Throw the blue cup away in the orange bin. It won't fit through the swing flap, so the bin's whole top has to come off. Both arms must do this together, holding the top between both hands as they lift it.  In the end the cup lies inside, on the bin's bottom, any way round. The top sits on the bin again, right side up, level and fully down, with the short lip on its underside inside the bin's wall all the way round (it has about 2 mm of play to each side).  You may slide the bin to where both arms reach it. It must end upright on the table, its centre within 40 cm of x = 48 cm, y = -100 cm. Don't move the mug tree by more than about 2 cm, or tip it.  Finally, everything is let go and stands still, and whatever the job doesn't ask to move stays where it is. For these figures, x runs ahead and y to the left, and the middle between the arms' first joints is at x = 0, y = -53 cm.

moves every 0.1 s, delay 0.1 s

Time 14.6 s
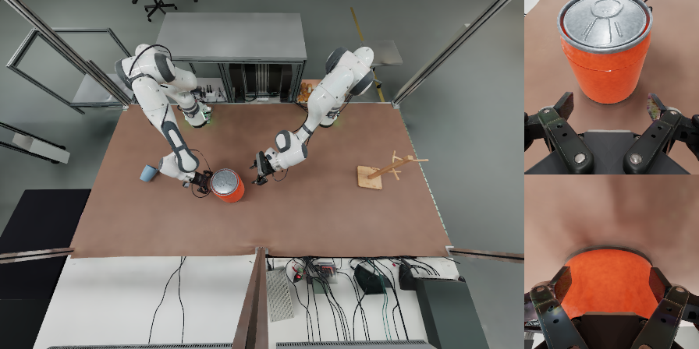C571 R416751320556582492514500599084e376615409 L479715322425565488485501599084e594622408

R498435474500480499500 L466517487
R504436470500480500500 L467513486501498501500
R513446473500483500500 L470508487501497501500
R520456476499486500500 L474505487501497501500
R524476483500491501500 L479502489502498501500
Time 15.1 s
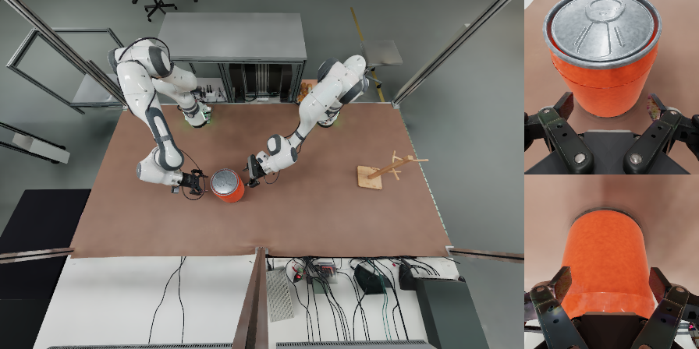C571 R415725314558582506490500599084e373610414 L468721320425565488485501599084e587630405

R526490489500494501500 L482501490
R521501492500497501500 L488501492
R515506492 L493501494
R508507491 L496501496
R505507489 L498501497
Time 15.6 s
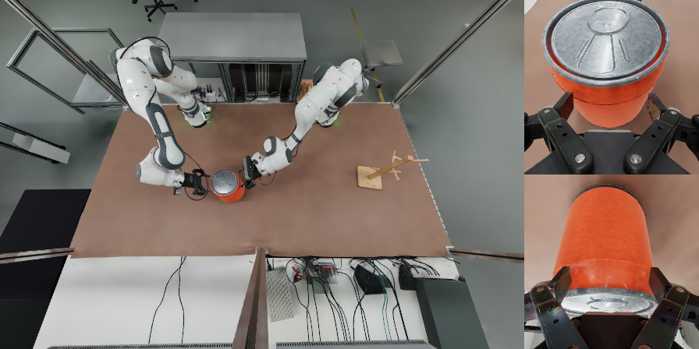C571 R421719313557581510483500599083e374610414 L463721318425565487484502599084e584635405

R504506489 L498501498
R504506489
R504506489
R504505491
R502503494
